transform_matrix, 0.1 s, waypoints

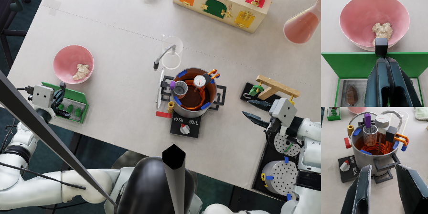R 306 -137 211, 13 90 -42, 99 -14 0, 26. L 172 387 91, 81 7 -58, 10 -100 1, 0. Camera 87 24 936, 18 7 -98, 38 -92 0
right matrix: 0.060 0.990 0.129 0.306 0.412 -0.142 0.900 -0.137 0.909 -0.001 -0.417 0.211; gripper: 0.026
left matrix: 0.572 0.096 0.815 0.172 0.066 -0.995 0.071 0.387 0.818 0.013 -0.575 0.091; gripper: 0.000

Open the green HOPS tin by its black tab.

right matrix: 0.061 0.990 0.130 0.306 0.409 -0.143 0.901 -0.137 0.911 -0.002 -0.413 0.211
left matrix: 0.550 0.097 0.829 0.177 0.060 -0.995 0.077 0.389 0.833 0.007 -0.554 0.096
